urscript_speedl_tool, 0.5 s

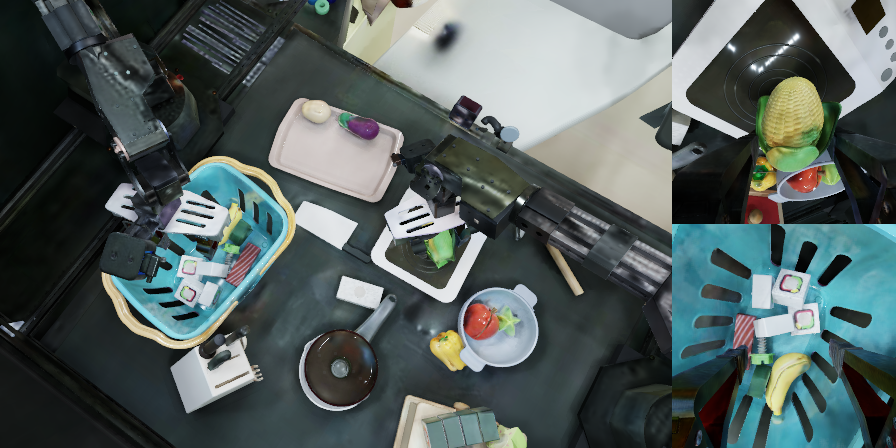R -218 642 142, -6 93 -35, -96 4 26, 61. L 164 682 155, 17 96 -21, 94 -10 33, 47. Camera 757, 0 96 27, 100 0 0

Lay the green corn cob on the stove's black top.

speedl(in_tool([0.000, 0.000, 0.000, 0.00, 0.00, 0.00]), a=5) # right
rq_move(0) # right
speedl(in_tool([0.002, -0.002, 0.007, -0.01, 0.00, 0.00]), a=5) # left
rq_move(144) # left
